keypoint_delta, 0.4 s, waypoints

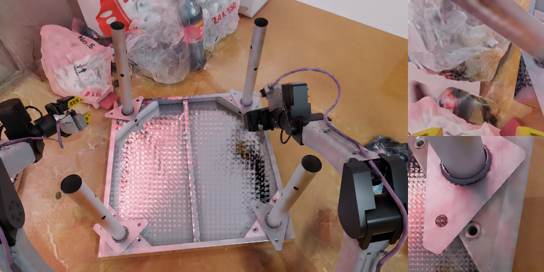R 182 720 544, -33 69 65, 93 10 35, 94. L -357 663 528, 65 20 74, 29 83 -47, 38. Camera 831, 0 84 54, 100 0 0

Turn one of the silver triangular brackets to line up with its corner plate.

R498498502497496502497497503 L490529529523476486544460457
